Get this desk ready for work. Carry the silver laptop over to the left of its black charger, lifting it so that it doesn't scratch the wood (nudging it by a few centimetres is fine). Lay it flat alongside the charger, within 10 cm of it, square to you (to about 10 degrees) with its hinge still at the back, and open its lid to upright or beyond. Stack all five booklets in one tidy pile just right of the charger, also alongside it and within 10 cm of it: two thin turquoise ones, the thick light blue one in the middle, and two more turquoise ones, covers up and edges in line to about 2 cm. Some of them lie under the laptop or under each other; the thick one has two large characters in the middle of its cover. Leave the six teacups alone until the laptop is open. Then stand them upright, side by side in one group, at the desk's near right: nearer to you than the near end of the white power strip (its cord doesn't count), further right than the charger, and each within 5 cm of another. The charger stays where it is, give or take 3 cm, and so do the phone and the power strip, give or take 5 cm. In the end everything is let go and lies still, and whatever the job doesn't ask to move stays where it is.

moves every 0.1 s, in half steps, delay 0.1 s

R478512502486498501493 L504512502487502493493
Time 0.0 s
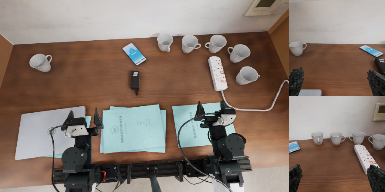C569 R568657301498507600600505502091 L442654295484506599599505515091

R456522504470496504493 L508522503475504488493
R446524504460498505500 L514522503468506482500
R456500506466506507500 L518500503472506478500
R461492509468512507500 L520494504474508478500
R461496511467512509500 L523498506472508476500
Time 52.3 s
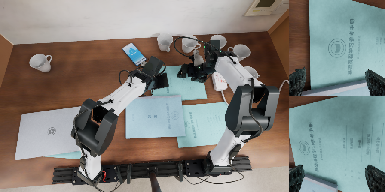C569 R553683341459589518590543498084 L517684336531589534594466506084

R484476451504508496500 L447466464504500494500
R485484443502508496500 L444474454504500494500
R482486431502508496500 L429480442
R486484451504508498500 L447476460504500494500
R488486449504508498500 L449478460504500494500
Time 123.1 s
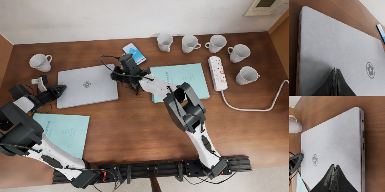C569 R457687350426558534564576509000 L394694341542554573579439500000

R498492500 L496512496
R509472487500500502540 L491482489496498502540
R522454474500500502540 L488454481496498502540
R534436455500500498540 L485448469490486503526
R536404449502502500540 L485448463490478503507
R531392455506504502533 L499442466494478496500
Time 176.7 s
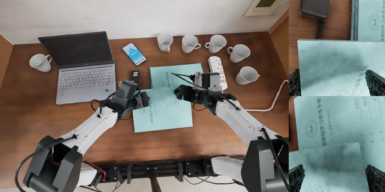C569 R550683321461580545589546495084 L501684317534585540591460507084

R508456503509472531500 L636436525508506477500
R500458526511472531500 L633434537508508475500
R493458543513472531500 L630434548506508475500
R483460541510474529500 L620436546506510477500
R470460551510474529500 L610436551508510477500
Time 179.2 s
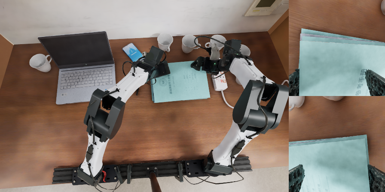C569 R573685359458580544589546501084 L523686356533585542591460511084

R411462495503480532500 L574438492506518477500
R411460495505480532500 L574438492508518477500
R411462493503480532500 L574438492508518477500
R411462493503480532500 L573438490506518477500
R411462493503480532500 L573438490506518477500
R412464499503482532500 L574442502508520477500
R410466505503484532500 L575446508506524477500
R410468507503486532500 L577446510506524477500
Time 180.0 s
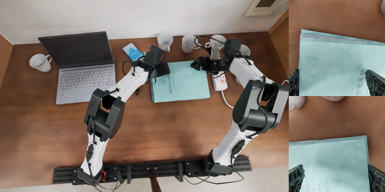C569 R573685360458580544589546501084 L523686358533585541591460510084

R410472505503486532500 L577450504506524477500
R412474501502484530500 L578452496506522477500
R411474497502484530500 L579454490506522477500
R413478495500484530500 L577456488506520477500
R413482493500484530500 L579460488506520477500
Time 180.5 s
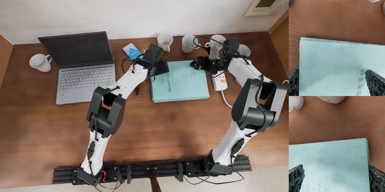C569 R572686362458579545589546501084 L523687360534585540591460509084

R415486491498484530500 L579460486506520477500
R413482489498482530500 L579460484504520480500
R413480487498482530500 L577458482504520480500
R413476487498482530500 L577456482504520480500
R413476487498482530500 L577454482504520478500
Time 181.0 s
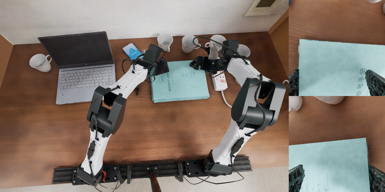C569 R572688362459579545589546500084 L523688361534585541591459508084

R413474487498482530500 L577454482504518478500
R413474487498482530500 L577454482504518478500
R413474487500482530500 L577456482504518478500
R413474487500482530500 L577456482504518480500
R431480488500486526500 L559462485505514484500
R449484490500488520500 L541470489505508488500
R465488493499490516500 L525476490505502492500
R481492493499492512500 L509484493504498498500
R496494496499494508500 L494488496504494500500
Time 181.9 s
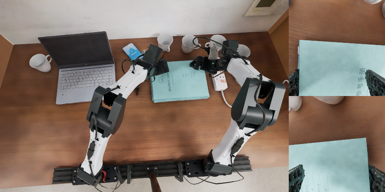C569 R572688362459579545589546500084 L523688361535584542591459508084

R510494499500496504500 L480494498502490504500
R518488505502496506500 L472492496502490504500
R524486504502498506500 L469490492500492504500
R528464498504498506500 L467468485500494504500
R523442492504498504500 L464446481498494504500
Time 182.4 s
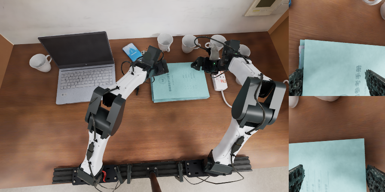C569 R576689361458580542589546500084 L522688360535583544590458508084

R511420493506496505500 L470428480500494504500
R506404498512496505500 L483404489508496499500
R504410504516498503500 L492404499512496497500
R503418510518498503500 L496418504512496497500
R499428510516498503500 L496440504510496497500
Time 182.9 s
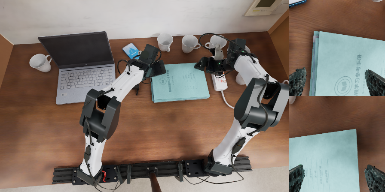C569 R578685358458582540589546499084 L518683356532586540591461511084

R499438508514498505500 L496448506510496497500
R498440506512498505500 L496448506510496497500
R498440506512498505500 L496448506510496497500
R499446508512498503500 L498452506510498499500
R498464506510498501500 L498466504506498500500
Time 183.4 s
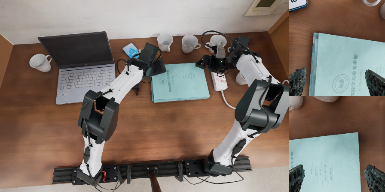C569 R578679359457579543588547501084 L518679357532584543591460511084

R498486502 L498484502
R498504498 L502496502
R500508498 L502498504
R502508498 L504496504
R502508498 L504496504
R500508498 L504498504
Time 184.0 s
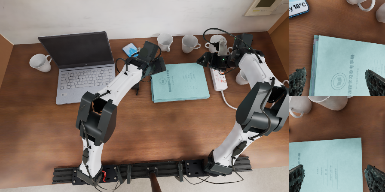C569 R578676360456578545588548503084 L517677357532584544591460511084

R500508498
R500508498
R500508498
R500508498 L502504500
R500506498 L502506500
R500508498 L500506500
R500506498 L500506500
R500506498 L500506498
R500506498 L500506500
R500506498 L500506498
R500506498 L500506498
R491488511505498490460 L488498473500498502460
R482472526512494479460 L476488448500494504460
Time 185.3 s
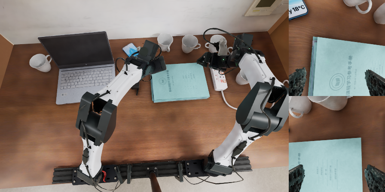C569 R578676360456578545588547503062 L518676357532584545591460511062

R484468525512494479479 L474486446500494504480
R477462534518490476500 L471464444506490502500
R478456546522492474500 L471456436508490501500
R478454552526492472500 L465462419504488504500
R481458542520494476500 L475470442504492504500
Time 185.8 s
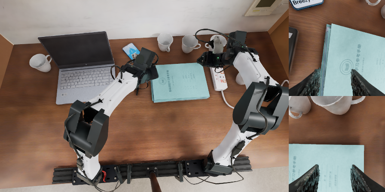C569 R573676365464580548593535510042 L511673344527585546591463516042

R481464542520494476500 L464474447506490504500
R480468548522492474500 L451482442504488506500
R472470554524492472500 L440482429502486506500
R477476542518494478500 L456480449504490504500
R479488542514494477500 L445484462504490504500
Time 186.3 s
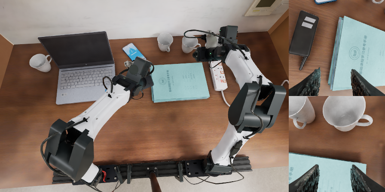C569 R568673371472579555596520519042 L503668334522584550591464520042

R480494546516494475500 L429498466502488506500
R476496556520492472500 L415502461501488508500
R477502540512494479500 L428498474502490506500
R479508540512494477500 L426498484503490508500
R480510546514496475500 L418506485501492508500
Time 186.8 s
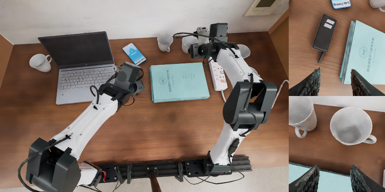C569 R564673378479577561597507525042 L492665330518583553590465525042

R474512550518494472500 L403510486501490510500
R479510538512496479500 L425508486501494508500
R483510534510496479500 L428506484501496508500
R485508537512496479500 L424508482501498508500
R481508544516496477500 L408510483501496508500
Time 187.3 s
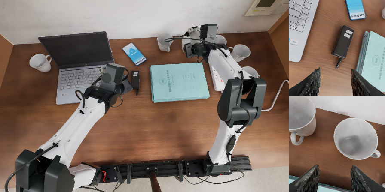C569 R561676384486574566595492529042 L476666330510583555589468533042

R481508534511496481500 L434508483
R488506521507498487500 L438508483500500504500
R495498516505500494500 L434508483500498504500
R497494514506500496500 L416508483500496504500
R497496512 L441508485
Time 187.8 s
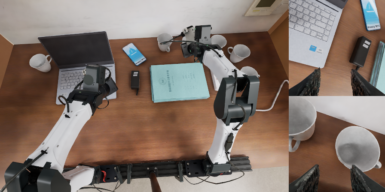C569 R559678387489572569594484531042 L459666329503583556587471539042

R497496512 L443508485500500504500
R497496510 L437510485500500504500
R495498506 L418510485502498506500
R494498504 L443508485
R496500502 L446508482500502504500
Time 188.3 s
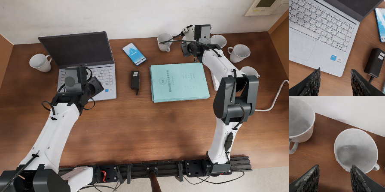C569 R559677388490571570594483531042 L444666329497582557586473544042

L439508485500500504500
L422508484502496504500
L445508486
L449510486500502502500
L441512487500502502500
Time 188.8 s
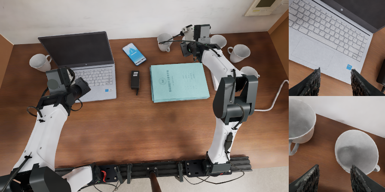C569 R558677388490571570594483531042 L431665328493581558584474547042

L425512486500498504500
L447512492
L447512494500502502500
L438508499500500504500
L420504500502496504500
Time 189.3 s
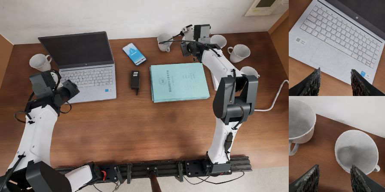C569 R558677388490571570594483531042 L416667325488582557582476552042

L442500505
L442498505504500504500
L434498503504500504500
L418498503504498506500
L440498503504500504500
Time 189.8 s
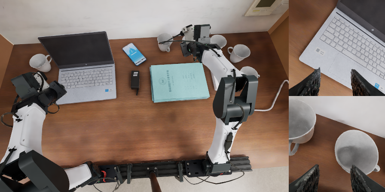C569 R558677388490571570594483531042 L401667325482581556579478557042

L442500505504502504500
L434498505504500504500
L416498503504496506500
L440500501504500504500
L440500503504500504500
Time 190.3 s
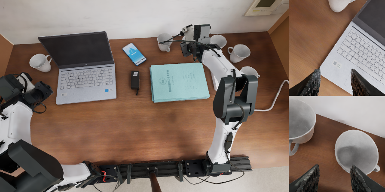C569 R558677388490571570594483531042 L386667325477579556576479561042

L432500505504500506500
L416500505504496506500
L440502501
L443506517504498504500
L439508535504496506500
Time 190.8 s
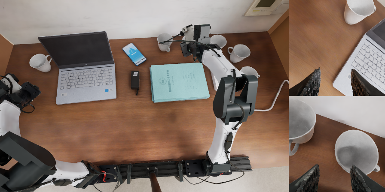C569 R558677388490571570594483531042 L373667325472578556574480564042

L425512544504492506500
L448514526502492504500
L463516535502490504500
L470516555502488504500
L470522575502486506500
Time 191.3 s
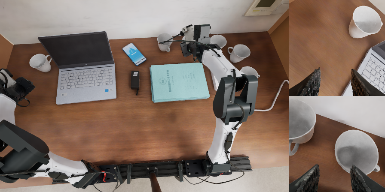C569 R558677388490571570594483531042 L362668334466575557572481567042

L487524557500490502500
L495524557500490502500
L491518557502488502500
L491516561502488504500
L496520552500490502500
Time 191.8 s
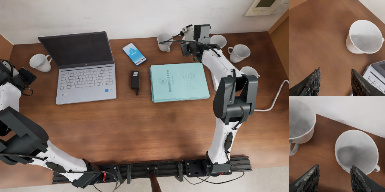C569 R558677388490571570594483531042 L360672347462574556569482571042

L495518539500492502500
L492516531500492502500
L494516527500494502500
L496516524
L500516524500496500500
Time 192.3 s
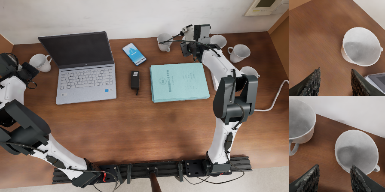C569 R558677388490571570594483531042 L359673354458573555566483573042

L500516522
L500516522
L502518522498496500500
L503518516
L505518508
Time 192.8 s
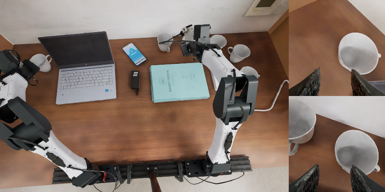C569 R558677388490571570594483531042 L359674358457572555565483574042

L504518504
L502516502
L504516502
L504510502
L502504502
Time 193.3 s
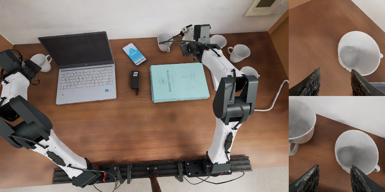C569 R558677388490571570594483531042 L359676358457573553564484575042

hold
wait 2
R501520514 L489516519
R502536526 L481530534
R500536526 L484532529
R499522532 L488536523
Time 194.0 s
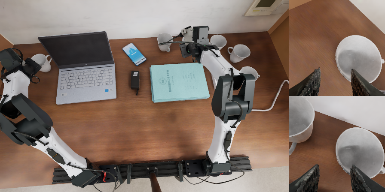C569 R558682390491572569593483531042 L357680362457573553564484575042

R497518532 L488524523
R497522532 L484518523
R498520526 L487522517
R498520520 L491520513
R497518516 L493516511
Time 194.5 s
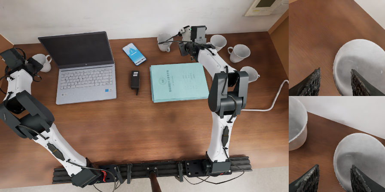C569 R558685396491570571593482530042 L354684367456572554564484575042

R497520516 L493518509
R497522514 L495520508
R497524514 L495520506
R497522512 L495522506
R497516508 L498520502
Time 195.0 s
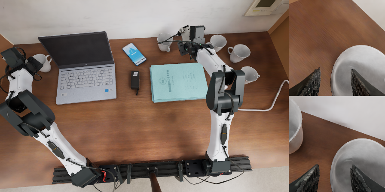C569 R558688398491570571593481530042 L352685369456572554564483575042

R496506504 L500518498
R496498506 L502516496
R498492506 L502516496
R498492506 L502516496
R496492506 L502516496
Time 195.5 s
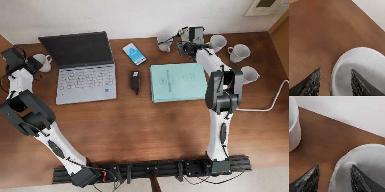C569 R558690398491571569593482531042 L352686369456572554564483575042

R496494504 L502514496
R498496504 L502510498
L500504498
hold
hold
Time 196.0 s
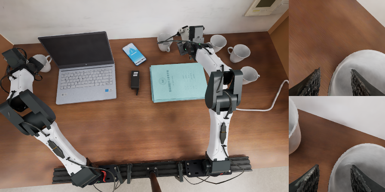C569 R558689399491571570593482531042 L352687369457573553564484575042

hold
R500500498500500500463 L500502498500500500463
R500500498500500500463 L500502498502500500463
R500502498500500500486 L502502498500502500487
R500500500500500500500 L500500500500500500500
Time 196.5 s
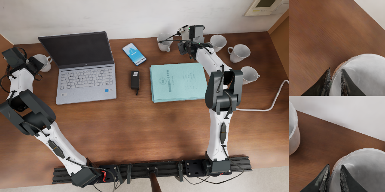C569 R558688400492570571594481530013 L353686370458572554565483574014

L500500500
hold
R500500500500500500514 L498500500500500500514
R500470494 L502470494
R501442488500500500496 L503440488500500502496
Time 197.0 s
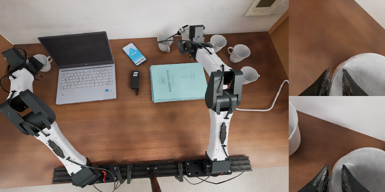C569 R558689399491571569594482530025 L353688369458574553565483574027

R503406482502500500487 L505398484504500504486
R503362482510500501493 L501356482509500507493
R502356496518500501500 L496348494515500511500
R501366510522500500500 L489356509521500516500
R505384486516500501500 L491368485519506515500
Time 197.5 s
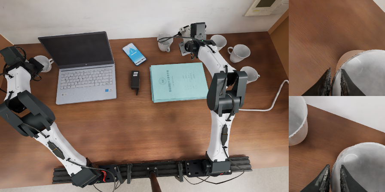C569 R558682394491575566593484532013 L356682365461578549564485575013

R509400457510500499500 L494382454513510511500
R509400437508500499500 L495386436511512509500
R510404427508500497500 L490392423513516509500
R512418419506500498500 L493406416511518509500
R513436413502502498500 L499422416509522507500
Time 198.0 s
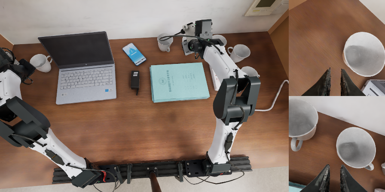C569 R559672383490575565593484532013 L355673352463578551569486571013

R513448437 L501432444511520507500
R515452435504502498500 L512432445511522507500
R516458424502502496500 L523434438509524507500
R519456412 L528430424509526507500
R517452436506502496500 L518428444511520509500
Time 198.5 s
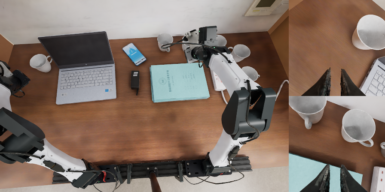C569 R560669368491578561593485533013 L357670338470579554576486563013

R519454436506502496500 L539434457511522507500
R522464426502504496500 L565446463508526505500
R525472408500504496500 L583452457506528505500
R523468434504504496500 L560448469509522507500
R523468436504504496500 L563448481509520507500
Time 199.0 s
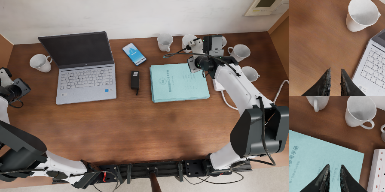C569 R561666354491579560593486533013 L367666329477579557584486553013

R524476426502504496500 L575456488506520505500
R527482410498504494500 L593462486504522504500
R523476434502504494500 L576460494508518505500
R523476434504504494500 L576458496508518505500
R524484424502504494500 L582464491508518503500
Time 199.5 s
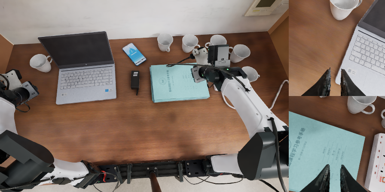C569 R562664341491581558594487533013 L379665325482580557588487545013

R525488408500504494500 L596464490506520504500
R523482436504502496500 L576464494508518503500
R523482436504502494500 L574464494508516505500
R524490426500502494500 L579470490506518504500
R523494410497502492500 L595472486504520504500
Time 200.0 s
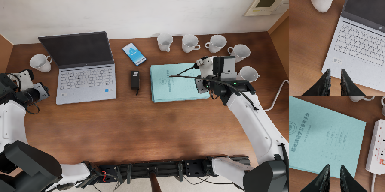C569 R564664325492584554594488532013 L394664324489581558593487535013

R521488436502502494500 L569470490506514504500
R521490436502502494500 L569472488506514504500
R522496426499502492500 L575478486504514504500
R523498410497500492500 L591478483504518504500
R519494436503500492500 L567474487506512504500
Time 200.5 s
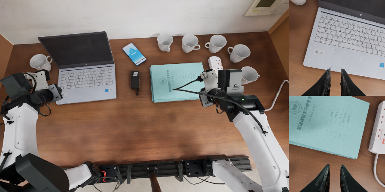C569 R566663310493586551594489531013 L411663322496582558596488523013

R518518454504500494500 L565476487506510502500
R517548459502500494500 L573482484504510502500
R517566457499500492500 L589484481502514500500
R513544467502498494500 L563480485504508502500
R511544483504498494500 L561480485506508502500
